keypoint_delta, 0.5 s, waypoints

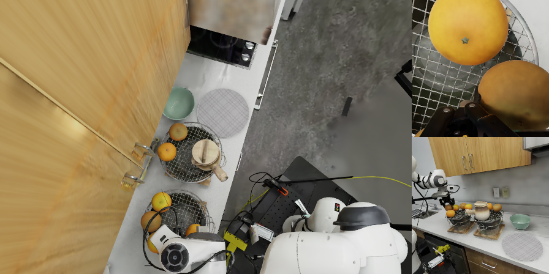R -101 1102 -110, -6 100 -4, 2 -4 -100, 70. Camera 1510, 0 96 27, 100 0 0

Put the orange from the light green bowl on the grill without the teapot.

R500520497500499451498498532
